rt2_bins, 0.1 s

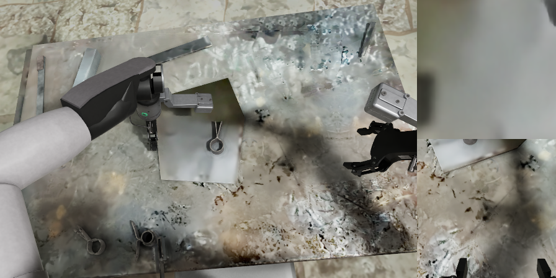R 328 -267 215, 30 46 -84, 84 -55 0, 70. L 493 186 13, -1 18 -98, -100 -7 0, 68. Camera 134 -9 820, 37 5 -93, -7 -99 -8

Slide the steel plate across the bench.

0 128 128 128 128 128 128 0 128 120 128 129 128 126 9
